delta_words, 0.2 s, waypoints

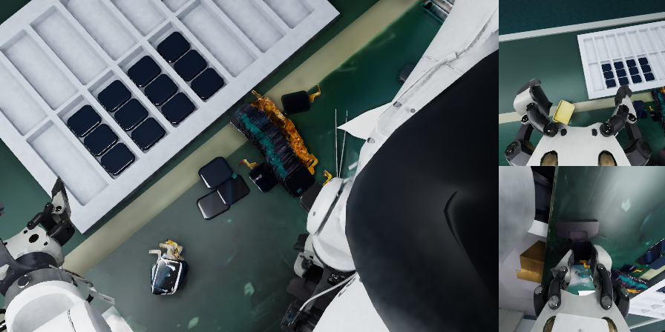R 104 1017 65, -8 98 -16, -89 0 46, 32. L -295 849 125, -45 56 69, 84 1 54, 120. Camera 1068, 0 98 21, 100 0 0

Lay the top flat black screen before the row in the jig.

R right 1 down 4 near 8 tipaway 0 close 6
